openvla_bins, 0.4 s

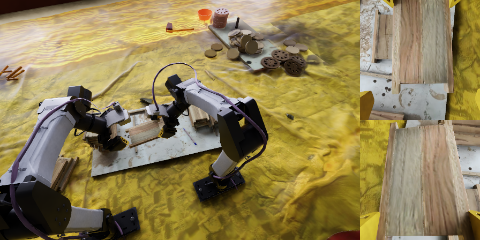R -93 29 695, -66 60 44, -36 -77 52, 78. L -217 46 636, 55 28 79, 37 77 -53, 94. Camera 740, -3 -56 -83

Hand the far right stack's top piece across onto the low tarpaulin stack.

128 128 128 130 128 128 100 127 128 129 128 127 129 255
